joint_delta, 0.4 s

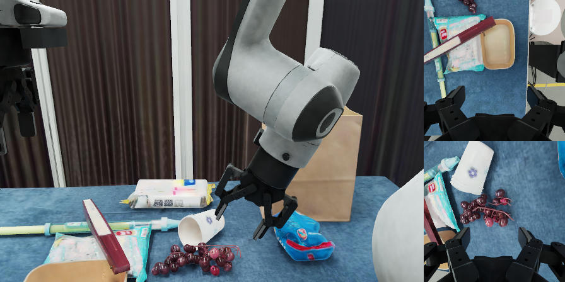R joints 19 -3 -1 -156 60 154 -70, 395 -94 111, 9 43 -90, -19 -88 -44, 68. L joints 0 -39 0 -154 -1 112 44, 325 244 296, -3 -1 -100, -100 -1 3, 85. Camera -186 -27 462, 95 -3 -32, -3 -100 0

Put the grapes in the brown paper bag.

R509520505501566515449501
